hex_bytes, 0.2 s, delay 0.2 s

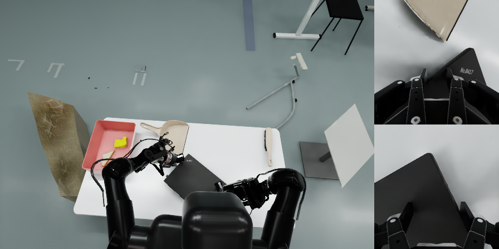R 196 1245 267, -7 98 20, 38 21 -90, 73. L -27 1242 445, 39 91 14, 87 -41 28, 35. Camera 1278, 1 87 49, 100 -2 0

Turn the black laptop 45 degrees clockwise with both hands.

7E082C83680A81686331D81A81A85D8007E28549D5
